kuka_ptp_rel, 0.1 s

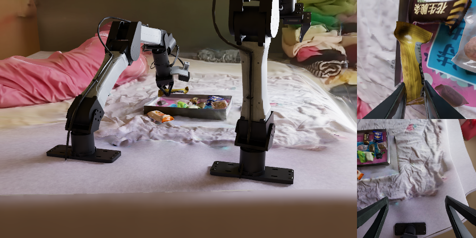R joints -12 76 99 -85 -5 -11, 268 -273 309, 48 -1 -88, -1 -100 1, 98. L joints -6 146 136 -55 0 69, 589 169 55, 42 -4 -91, -88 -27 -39, 30. Camera -917 -303 420, 92 26 -29, 27 -96 0

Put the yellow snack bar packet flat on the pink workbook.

R: GRIP(98.2)
L: PTP_REL {A1 0.06, A2 0.42, A3 -0.19, A4 0.52, A5 -0.01, A6 0.02}
L: GRIP(27.1)
